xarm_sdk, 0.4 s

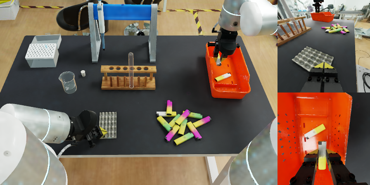R 907 -373 64, 1 -1 -100, 8 100 -1, 21. L 550 138 20, 31 -64 -71, -90 -43 -1, 0. Camera 66 24 859, 63 -2 -78, -2 -100 1
right.set_servo_cartesian([907.1, -372.6, 63.8, -179.4, 0.7, 175.2])
right.set_gripper_position(209)
left.set_servo_cartesian([549.5, 138.3, 20.5, -179.2, -45.1, -65.3])
left.set_gripper_position(0)

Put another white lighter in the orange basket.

right.set_servo_cartesian([905.7, -373.1, 39.4, -179.3, 0.5, 175.2])
right.set_gripper_position(95)
left.set_servo_cartesian([549.4, 138.4, 20.6, -179.3, -45.1, -65.3])
